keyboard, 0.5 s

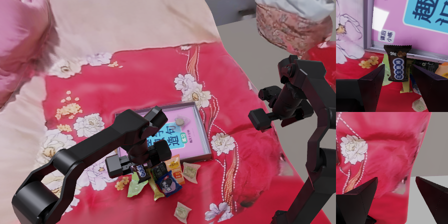R 336 694 434, 0 100 -3, 96 1 29, 69. L -86 756 319, -2 100 -3, 93 3 36, 48. Camera 803, 0 82 58, 100 0 0

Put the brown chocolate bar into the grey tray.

L> d1 f4 s1 x5
